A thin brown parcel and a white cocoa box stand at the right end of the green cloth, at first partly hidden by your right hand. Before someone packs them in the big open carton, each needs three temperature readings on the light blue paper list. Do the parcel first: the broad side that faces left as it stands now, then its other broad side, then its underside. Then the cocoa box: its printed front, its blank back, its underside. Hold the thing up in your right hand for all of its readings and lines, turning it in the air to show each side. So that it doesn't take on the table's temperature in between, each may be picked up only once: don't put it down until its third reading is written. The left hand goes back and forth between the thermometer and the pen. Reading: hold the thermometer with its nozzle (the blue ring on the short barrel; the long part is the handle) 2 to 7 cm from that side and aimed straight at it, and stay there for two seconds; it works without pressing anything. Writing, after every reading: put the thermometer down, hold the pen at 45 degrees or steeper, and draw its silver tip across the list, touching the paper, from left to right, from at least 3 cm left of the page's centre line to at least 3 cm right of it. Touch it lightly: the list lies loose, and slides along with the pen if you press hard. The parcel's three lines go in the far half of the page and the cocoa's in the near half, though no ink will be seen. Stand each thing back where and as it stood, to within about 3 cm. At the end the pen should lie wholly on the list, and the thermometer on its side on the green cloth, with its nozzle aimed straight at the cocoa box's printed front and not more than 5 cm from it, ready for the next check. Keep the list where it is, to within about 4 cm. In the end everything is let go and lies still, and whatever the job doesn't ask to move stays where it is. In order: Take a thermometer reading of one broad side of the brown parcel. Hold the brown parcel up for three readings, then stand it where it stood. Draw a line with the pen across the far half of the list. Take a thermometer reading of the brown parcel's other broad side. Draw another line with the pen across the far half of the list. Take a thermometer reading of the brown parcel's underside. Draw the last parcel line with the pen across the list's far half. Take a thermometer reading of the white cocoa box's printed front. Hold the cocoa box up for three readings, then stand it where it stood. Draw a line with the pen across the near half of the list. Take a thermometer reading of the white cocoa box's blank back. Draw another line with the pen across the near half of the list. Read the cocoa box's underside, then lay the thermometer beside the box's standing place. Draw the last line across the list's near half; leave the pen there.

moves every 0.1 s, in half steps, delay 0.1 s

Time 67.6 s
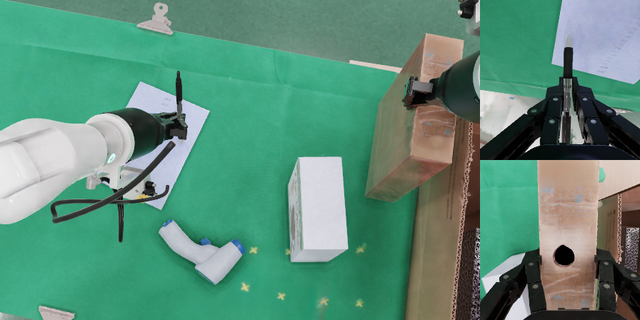C572 R567661317507596528598499478048e561552235 L474710333526585547404519519010e404610254

R503572496 L444512416449430463490
R502560495 L441520411448428467490
R502544495 L440524409448428470491
R502526499 L442528408446428475490
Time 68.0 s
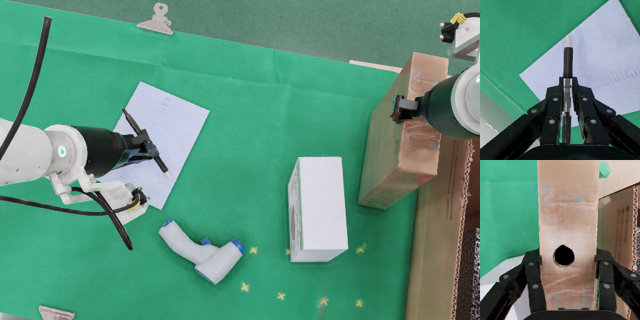C572 R567673316507596527598499478048e562558236 L462713316530591528419540457010e394610250

R504518498 L441530411443426479491
R504510498e504518500 L448534416445426482491
R503508496e504516500 L451538422445426487491
R504508494497502499520 L468538442454442491491
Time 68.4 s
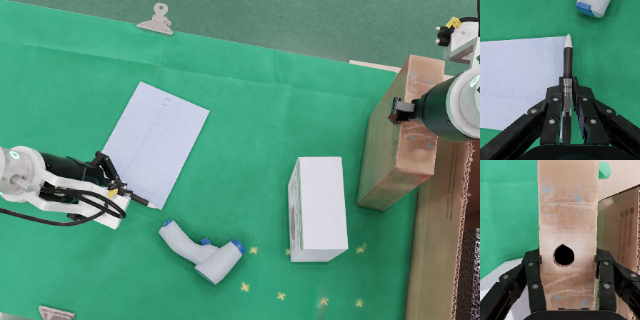C572 R567675317507596528598499479048e562560236 L451720298534594508463521410010e388611246

R502508495497502499520 L481536465463454493491
R501508493499500498533 L501526484480476496491
R501506493499500498521 L505518493493494499491
R501474484498498501513 L508508498499500498517
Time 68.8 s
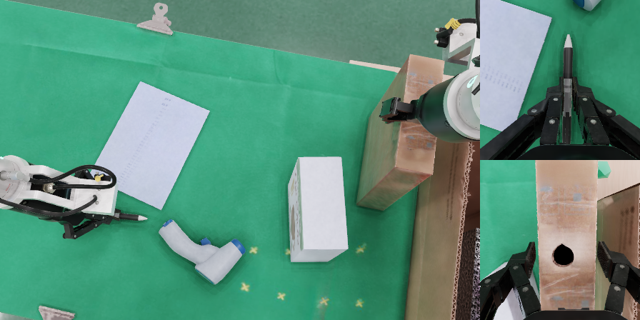C572 R567676317508596528597499478076e562560236 L446726292536593498489502401010e391612247

R498442479498500501505 L504504498500500500517
R479422461494496501500 L492476497500502500513
R459418444488490499500 L481450498501504502500
R429458432484486499500 L512428488510526506511
